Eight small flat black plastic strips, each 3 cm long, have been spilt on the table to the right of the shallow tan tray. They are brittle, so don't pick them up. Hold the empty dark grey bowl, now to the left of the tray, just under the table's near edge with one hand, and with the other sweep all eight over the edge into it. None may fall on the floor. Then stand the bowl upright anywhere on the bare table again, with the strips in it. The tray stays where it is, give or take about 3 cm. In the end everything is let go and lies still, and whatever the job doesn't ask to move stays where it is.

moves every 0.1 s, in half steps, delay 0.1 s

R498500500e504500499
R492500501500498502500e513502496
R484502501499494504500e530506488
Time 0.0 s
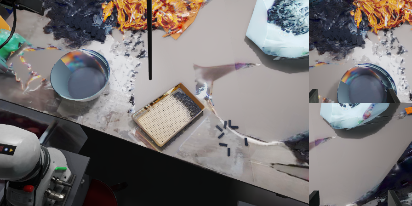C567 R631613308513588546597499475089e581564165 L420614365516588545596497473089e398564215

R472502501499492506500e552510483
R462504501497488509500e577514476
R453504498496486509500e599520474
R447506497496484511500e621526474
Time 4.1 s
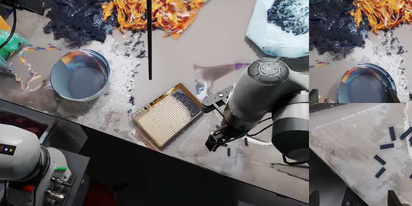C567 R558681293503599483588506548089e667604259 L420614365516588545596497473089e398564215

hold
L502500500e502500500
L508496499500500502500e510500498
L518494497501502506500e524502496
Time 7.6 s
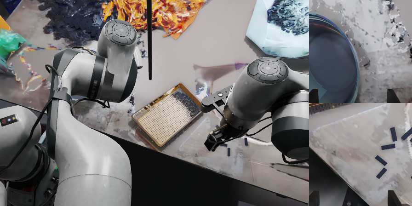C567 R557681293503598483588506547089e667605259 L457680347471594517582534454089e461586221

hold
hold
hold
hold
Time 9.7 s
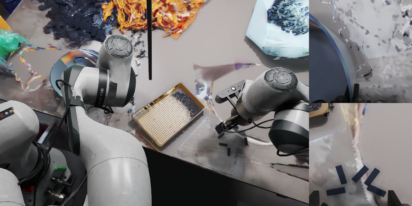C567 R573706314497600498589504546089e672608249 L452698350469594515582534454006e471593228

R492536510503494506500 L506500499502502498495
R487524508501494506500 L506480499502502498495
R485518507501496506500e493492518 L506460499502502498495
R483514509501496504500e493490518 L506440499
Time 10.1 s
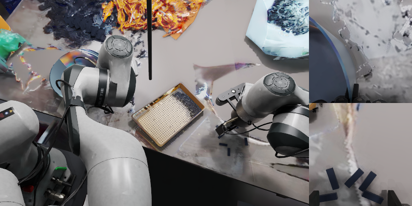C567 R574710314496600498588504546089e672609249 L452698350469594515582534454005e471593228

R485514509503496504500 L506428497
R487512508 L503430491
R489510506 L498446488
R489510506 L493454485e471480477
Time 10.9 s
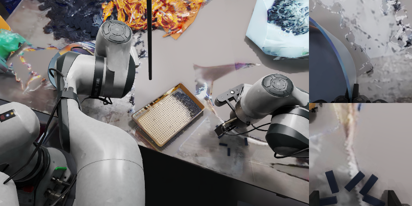C567 R574712315496600498588504547089e671609250 L454687351472595515583532453005e468590226

R487508506 L486466492
R487510506 L486472492
R487512506 L484478493
R487514506 L484480493
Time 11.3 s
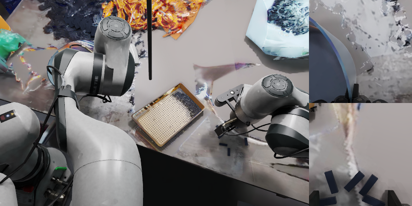C567 R574713315496600498588504547089e671609250 L455684351472595515583531453005e467589225

R487514506e493492518 L484480493
R487512506e493492516 L485480495
R487510506 L485480495
R489508506 L485480495
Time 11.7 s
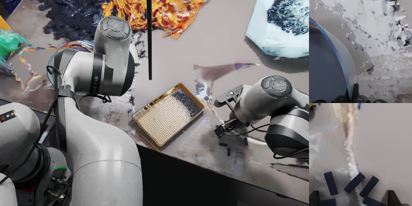C567 R574714314496600498588504547089e671609251 L454684351472595515583531453005e467589225

R489506506 L485482495
R489506506 L485482495
R489506506 L489484494
R487506506 L491486494
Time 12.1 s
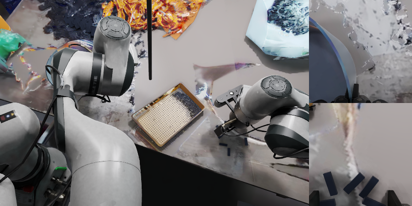C567 R574714315496600498588504547089e671608251 L454683351472595515582532453005e467589225

R491504506 L491488496
R492504503 L491488496
R494504503 L491488497
R496504503 L491488497
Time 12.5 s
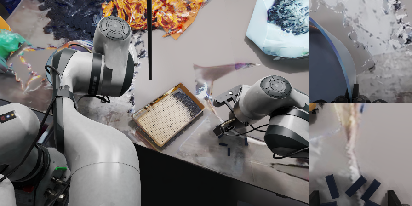C567 R573714315495600499588505548089e671608252 L454683350472595515582532453005e466589224

R496504501 L491488497
R496504501 L491488497
R496504501 L491488497
R496504501 L493490497
R496504501 L495494497
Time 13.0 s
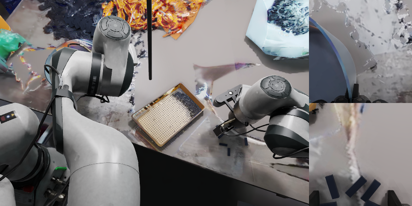C567 R573714315495600499588505548089e671608252 L453682350471594515582533453005e466589224

R496504501
R496504501
R498504500
R498504500
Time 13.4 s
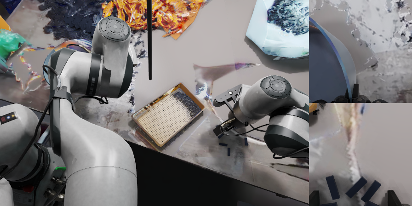C567 R573714315495600499588505548089e671608252 L453682350470594516582534454005e464589223

R498504500
R498504500
R498504500
R498504500
R498504500
R498494500 L520500488502510500495
R498484500 L540500473500520500495
R500480498 L561502453500530500495
R500478498 L575502440500538500495
R500476498 L572502436500540500495
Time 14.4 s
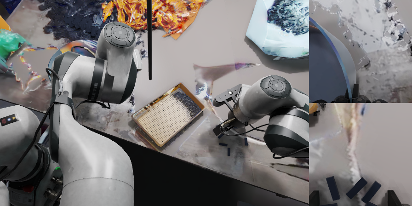C567 R573714316495600500587505548089e671607252 L458682346471594518578534448005e461589219

R500476498 L568502437500540500495
R501478496 L566502437500542500495
R501480494 L561502444500540498495
R503482491 L560502440500540498495
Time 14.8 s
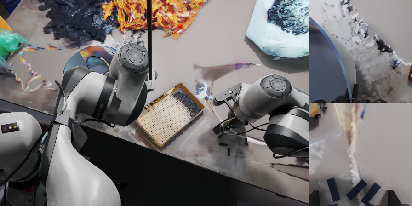C567 R572713316495600500587504548089e671607252 L470682337475594524567534434005e450589210

R503482491 L560502436500542498495
R503482491 L556504439498540498495
R503482491 L555504433498542498495
R503482491 L556506429498542498495e427510468
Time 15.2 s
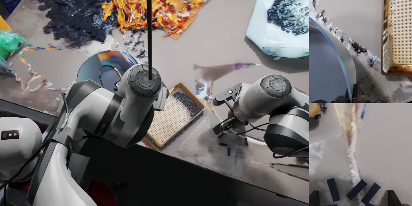C567 R572713316495600500587504548089e671607252 L478681329479594528555535424005e441589205

R503484491 L553506432498540498495e432510474
R506488491 L552506428497540496495
R506494491 L551506424497542496495
R506496491 L548506426499540496495
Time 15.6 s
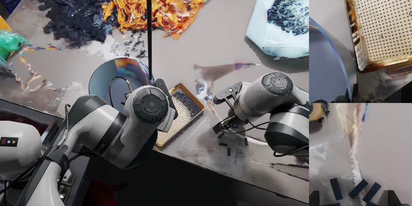C567 R572711317494600500588505548089e670606252 L486681317484594531538535414005e429589201

R506498489 L545506421499540496495
R506498489 L544506417500542498495
R506498489 L538506420498540498495
R506498489 L536508416498542498495
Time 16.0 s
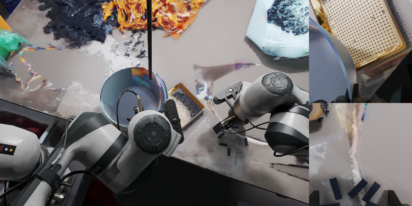C567 R572711317494600500588505548089e670606252 L492681305491594533522535409005e418589199

R504498489 L535508412497542496495
R504498491 L532508417497540496495
R503498493 L529508412497542496495
R501498496 L524510408498542498495
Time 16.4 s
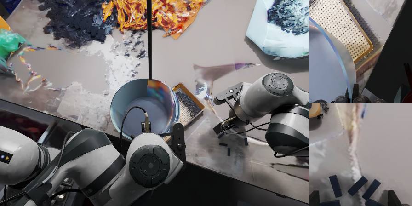C567 R572711316495600499588505548089e671606252 L497681293497594534504534406005e406589199

R502498498 L521510413498540498495e427514503
L516510410498540498495e426514505
L514510406498542498495
L511508413500540498495
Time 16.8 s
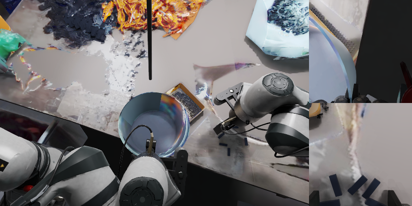C567 R573711316495600499588505548089e671606252 L499681279503594534487534407005e396589200

L508508409500542498495
L505508406500542498495
L503508412498540498495
L500508409498540498495
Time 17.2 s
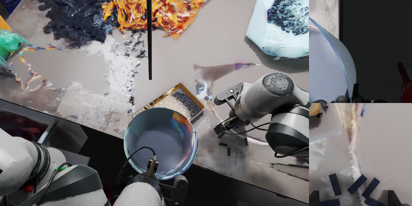C567 R573711315495600499588505548089e671606252 L500681266509594533469534411005e385589202

L496510407498542498495
L496510409498540498495
L493512404498542498495
L493514402498544498495
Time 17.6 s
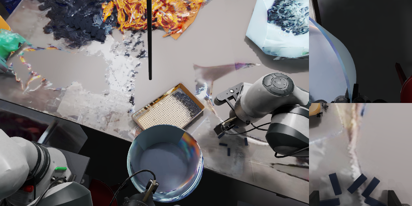C567 R573711315495600499588505548089e671606251 L499681253515594531454534418005e375590206

L494514410496540499495
L494532412496540499495
L493548416496540499495
L497548436496530501495
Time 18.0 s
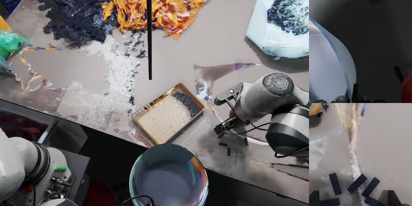C567 R573711315495600499588505548089e671606251 L497682241522594528439535429005e368590210

L495566452496520501495
L500580464494512503495
L501590469494508503495
L504600477494504503495e541520466
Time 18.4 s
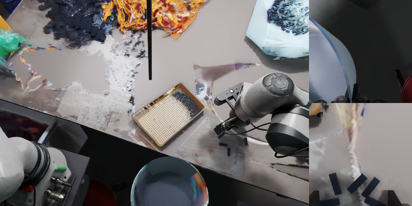C567 R573711315495600499588505548089e671606251 L496690235525593526433536435005e366592210

L507604481494504503495
L509600484494504501495
L510602488494504501495
L510602490
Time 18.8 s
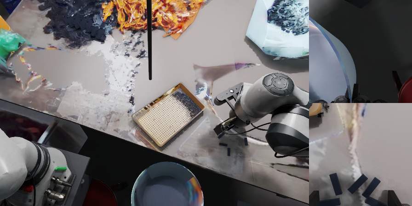C567 R573711315495600499588505548089e671606251 L495704233524594526433535435005e370596206

L513598492
L513602494
L515604495
L516600497
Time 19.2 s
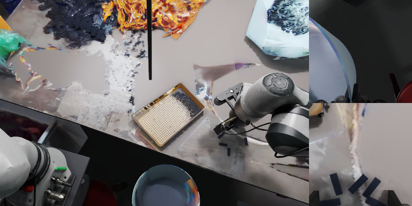C567 R573711315495600499588505548089e671606251 L495717233523594525432534435005e375602202

L528582521
L541564546
L541544546
R500504500 L542526553
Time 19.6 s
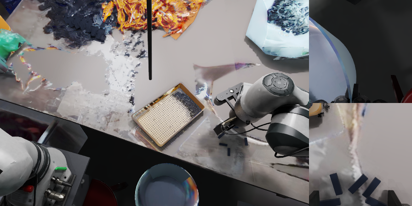C567 R573711315495600499588505548089e671606251 L497728237523594525432534435005e380610199

R500508500 L537516548
R500510500 L532510543
R500512500 L527504550
R500514500 L525502559e545508488
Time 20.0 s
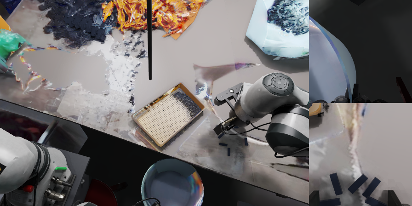C567 R573711315495600499588505548089e671606251 L502730242524594523431533436005e386614197

R500514502 L523500559e545508488
R498514502 L518500545
R499514504 L514500530
R499514504 L512498522
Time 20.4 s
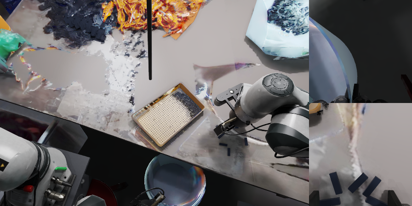C567 R573712315495600498588505548089e671607251 L504730250523594525432534435005e391615195

R499514504 L511498518
R499514506 L511496518
R497514507 L511496518
R497512509 L511496514e520494496
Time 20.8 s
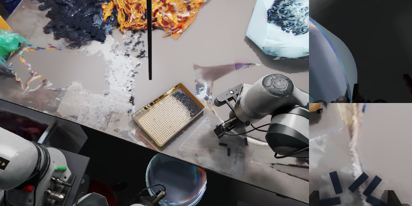C567 R573712314495600498588506548089e671607251 L505730252523594525432534435005e393615195

R497512509 L508496511e516492497
R497512509 L507496507
R497512509 L507496503
R497512509 L506496501
